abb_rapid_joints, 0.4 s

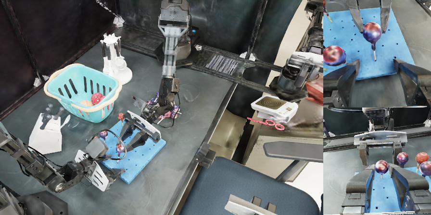R joints 20 41 11 43 -53 -23, -96 148 78, 22 97 -10, 97 -22 -3, 24. L joints -20 2 80 -4 -46 4, -88 188 24, -24 -79 -57, -95 30 -2, 63. Camera -426 516 782, 31 -60 -73, -89 -46 1
T_ROB_R: MoveAbsJ [20.1,40.7,10.5,42.8,-52.7,-23.5], vmax, fine, tool0;
T_ROB_R: g_MoveTo 23.6;
T_ROB_L: MoveAbsJ [-19.6,1.8,79.8,-3.7,-45.9,3.5], vmax, fine, tool0;
T_ROB_L: g_MoveTo 62.8;

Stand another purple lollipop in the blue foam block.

T_ROB_R: MoveAbsJ [18.3,38.0,1.5,67.9,-32.3,-49.1], vmax, fine, tool0;
T_ROB_R: g_MoveTo 0.0;
T_ROB_L: MoveAbsJ [-19.1,3.7,80.4,-3.0,-45.7,3.0], vmax, fine, tool0;
